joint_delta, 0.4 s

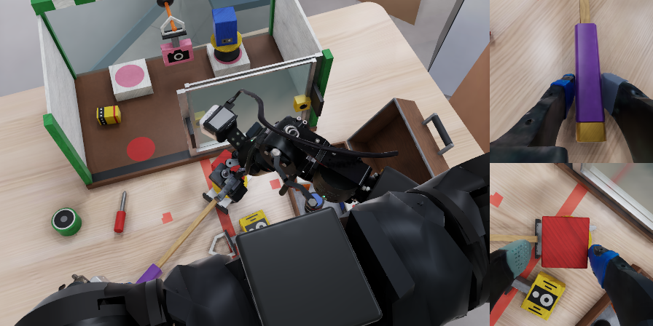R joints 14 19 -37 94 22 -3 -63, 299 -31 109, 42 29 -86, 57 -82 0, 54. L joints 10 -47 37 59 -4 -27 -40, 171 181 24, 45 -71 -54, -84 -54 0, 20. Camera -51 66 787, 45 -16 -88, -34 -94 0

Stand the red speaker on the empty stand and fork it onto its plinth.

R447567547631521488495501 L527470489560474511532487
